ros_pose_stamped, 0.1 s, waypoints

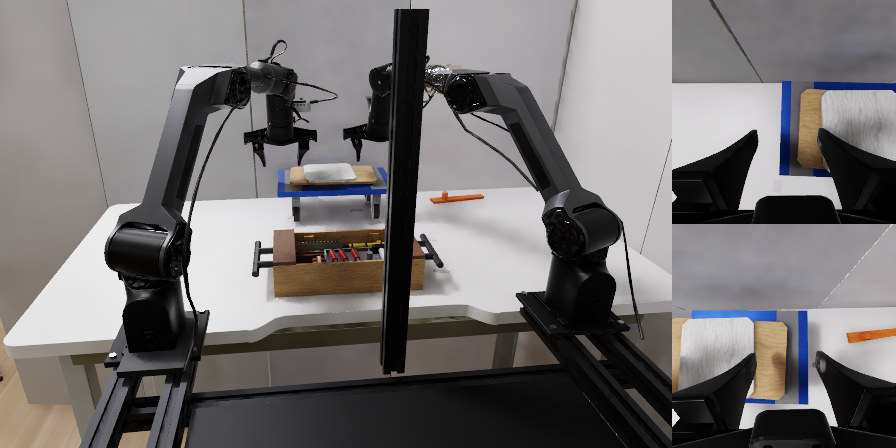R 536 -98 141, 45 2 -89, 2 -100 -1, 75. L 531 126 140, 45 1 -89, 2 -100 0, 75. Camera -617 126 475, 91 -10 -40, -11 -99 0
right_pose: {position: {x: 0.5363, y: -0.0981, z: 0.1411}, orientation: {x: -0.972, y: -0.008, z: -0.234, w: 0.008}}
right_gripper: {position: 0.0753}
left_pose: {position: {x: 0.5313, y: 0.1260, z: 0.1400}, orientation: {x: -0.973, y: -0.011, z: -0.230, w: 0.002}}
left_gripper: {position: 0.0752}

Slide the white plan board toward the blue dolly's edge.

right_pose: {position: {x: 0.5383, y: -0.0993, z: 0.1386}, orientation: {x: -0.972, y: -0.009, z: -0.235, w: 0.005}}
right_gripper: {position: 0.0762}
left_pose: {position: {x: 0.5314, y: 0.1258, z: 0.1403}, orientation: {x: -0.973, y: -0.007, z: -0.231, w: 0.002}}
left_gripper: {position: 0.0756}
